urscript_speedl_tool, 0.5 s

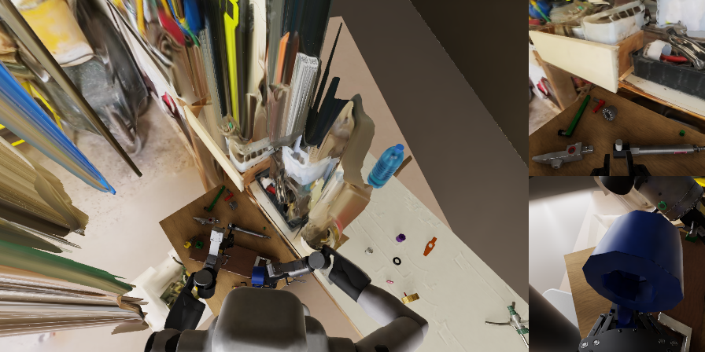R -16 1206 197, -84 51 -18, -21 0 98, 19. L -140 1190 382, 19 50 85, 97 6 -25, 24. Camera 1202, 1 88 47, 100 -1 0

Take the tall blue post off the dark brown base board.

speedl(in_tool([0.034, 0.028, 0.005, -0.25, 0.00, 0.16]), a=5) # right
rq_move(255) # right
speedl(in_tool([0.000, 0.000, 0.000, 0.00, 0.00, 0.00]), a=5) # left
rq_move(172) # left
